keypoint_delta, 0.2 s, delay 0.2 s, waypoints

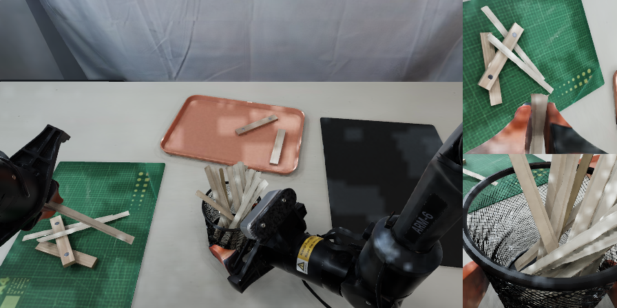R 5 447 265, -69 45 57, 64 1 77, 87. L -239 327 234, -9 87 48, 41 -40 82, 6. Camera 483, -1 72 70, 100 1 0

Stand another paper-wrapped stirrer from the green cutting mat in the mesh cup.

R500499500507501507495501494 L545494492607426545597431581
